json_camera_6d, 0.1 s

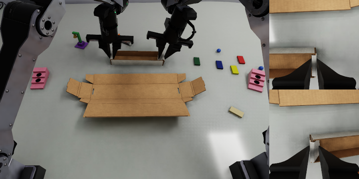R 106 -128 672, -22 59 77, -97 -16 -16, 18. L -88 -130 679, -2 61 79, -100 -4 1, 8. Camera 471, 0 -62 -78
{"right": {"position": [0.106, -0.128, 0.672], "rotation": [-0.034, 0.789, -0.613, -0.974, -0.164, -0.157], "gripper": 0.018}, "left": {"position": [-0.088, -0.130, 0.679], "rotation": [-0.032, 0.788, -0.615, -0.999, -0.036, 0.006], "gripper": 0.008}}

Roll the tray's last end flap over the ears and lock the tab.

{"right": {"position": [0.105, -0.126, 0.674], "rotation": [-0.033, 0.787, -0.616, -0.993, -0.098, -0.072], "gripper": 0.006}, "left": {"position": [-0.091, -0.130, 0.679], "rotation": [-0.030, 0.786, -0.617, -1.000, -0.026, 0.016], "gripper": 0.000}}
